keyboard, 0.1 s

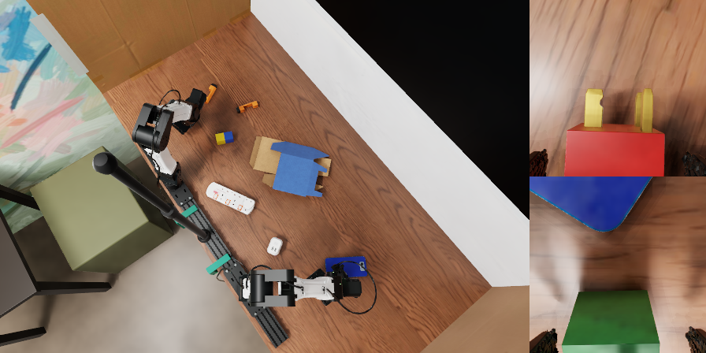R 223 1317 -10, 1 100 0, 61 -1 -80, 61. L -342 1322 673, -42 86 29, 57 0 82, 61. Camera 1349, 1 95 31, 100 -1 0

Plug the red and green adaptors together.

-
